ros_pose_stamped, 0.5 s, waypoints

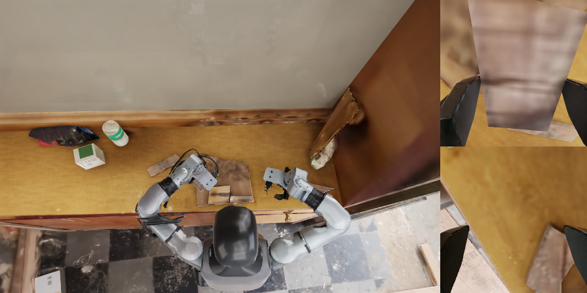R 240 -183 896, 3 12 -99, 93 -37 -2, 81. L 286 141 886, 3 0 -100, -74 68 -2, 67. Camera 21 58 1888, 36 -1 -93, 1 -100 1
right_pose: {position: {x: 0.2405, y: -0.1827, z: 0.8959}, orientation: {x: -0.825, y: -0.562, z: -0.046, w: 0.042}}
right_gripper: {position: 0.0811}
left_pose: {position: {x: 0.2864, y: 0.1412, z: 0.8855}, orientation: {x: -0.401, y: 0.916, z: -0.005, w: 0.013}}
left_gripper: {position: 0.0673}

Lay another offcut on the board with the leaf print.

right_pose: {position: {x: 0.2478, y: -0.2397, z: 0.8911}, orientation: {x: -0.857, y: -0.514, z: -0.025, w: 0.019}}
right_gripper: {position: 0.0818}
left_pose: {position: {x: 0.3004, y: 0.1058, z: 0.8795}, orientation: {x: -0.279, y: 0.960, z: -0.001, w: -0.001}}
left_gripper: {position: 0.0573}
